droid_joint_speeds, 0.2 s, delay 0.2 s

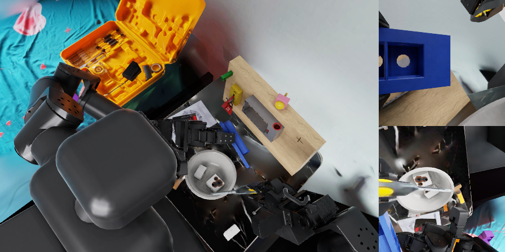R joints -49 -68 66 -108 4 -43 51, 334 -142 185, -8 68 -73, 31 71 63, 22. L joints -25 55 -78 -122 -82 29 0, 415 19 183, 71 -71 1, 38 38 -84, 80. Camera 33 -205 1086, 30 34 -89, 75 -66 0

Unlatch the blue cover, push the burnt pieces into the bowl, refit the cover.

[0.02, 0.20, 0.22, 0.12, -0.26, 0.38, 0.45, 1.00, 0.03, -0.08, 0.20, 0.11, 0.79, -0.15, 0.27, 0.63]
